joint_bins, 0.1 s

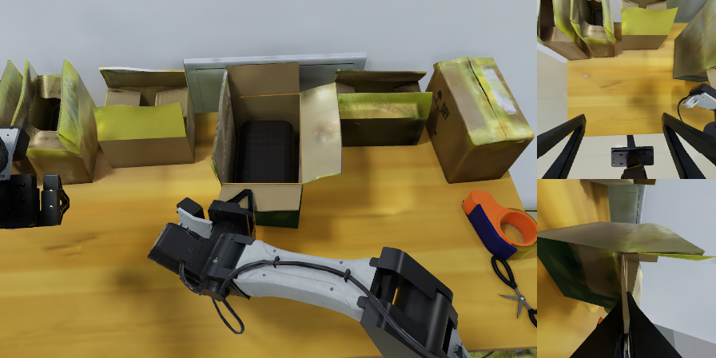R joints 65 125 98 -38 73 -34, 348 41 177, 92 -30 -26, 29 5 96, 2. L joints 12 78 97 -84 7 10, 279 350 307, 45 -3 -89, 0 -100 3, 98. Camera -48 22 880, 52 -3 -85, -5 -100 0

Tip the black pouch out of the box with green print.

128 128 128 128 128 128 0 128 128 128 128 128 128 255
